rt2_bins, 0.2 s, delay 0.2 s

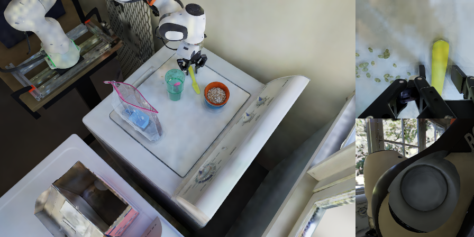R 573 344 20, 4 -3 -100, 57 82 0, 38. Camera 1019 -249 984, -30 33 -89, 74 67 0

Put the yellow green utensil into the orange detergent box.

0 128 128 129 128 129 128 255
